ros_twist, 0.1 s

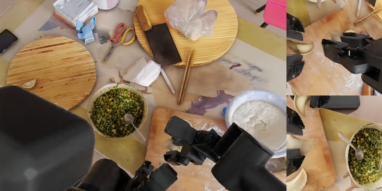R 295 -171 88, 8 47 -88, 99 -16 0, 27. L 208 -144 91, 57 -16 -81, -48 -86 -17, 27. Camera 52 -149 995, 40 11 -91, 28 -96 0

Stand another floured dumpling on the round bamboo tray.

right_twist: {linear: {x: 0.033, y: -0.078, z: 0.043}, angular: {x: -0.05, y: 0.06, z: -0.22}}
right_gripper: {position: 0.025}
left_twist: {linear: {x: 0.016, y: 0.053, z: 0.061}, angular: {x: 0.01, y: 0.08, z: 0.04}}
left_gripper: {position: 0.025}
